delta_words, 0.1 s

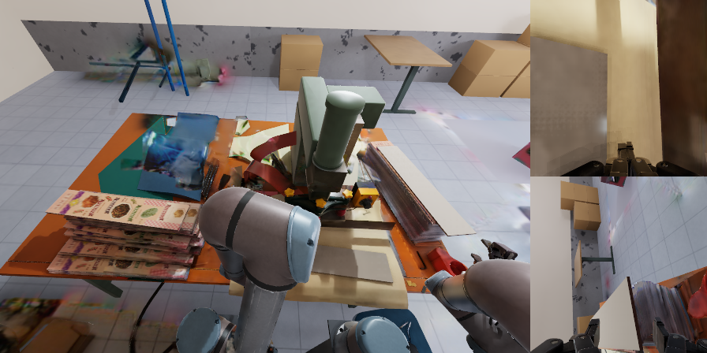R 723 684 317, 33 38 87, -14 93 -35, 57. L 89 884 463, 8 75 66, 11 -66 74, 1. Camera 920, 1 73 68, 100 -2 0

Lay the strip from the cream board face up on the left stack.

R right 0 open 1 L right 1 down 2 away 4 tipaway 0 close 1
